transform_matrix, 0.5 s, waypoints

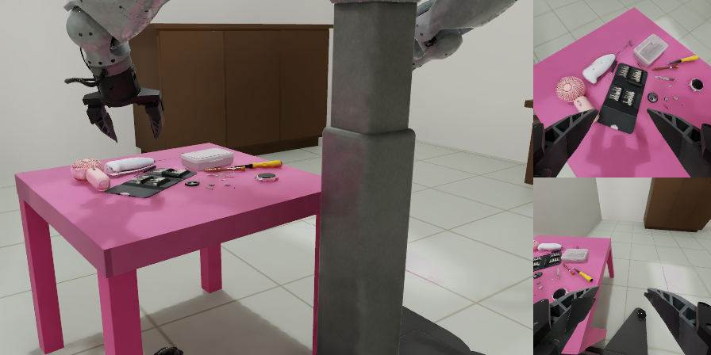R 244 -199 165, 78 13 -61, 16 -99 0, 79. L 350 290 116, 33 -32 -89, -59 -80 7, 79. Camera -669 613 323, 81 -51 -28, -53 -85 0
right matrix: 0.599 0.159 0.785 0.244 0.096 -0.987 0.126 -0.199 0.795 0.000 -0.607 0.165; gripper: 0.079
left matrix: 0.735 -0.592 0.330 0.350 -0.505 -0.803 -0.317 0.290 0.452 0.067 -0.889 0.116; gripper: 0.079

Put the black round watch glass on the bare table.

left matrix: 0.364 -0.931 0.002 0.301 -0.894 -0.350 -0.281 0.096 0.262 0.101 -0.960 0.057
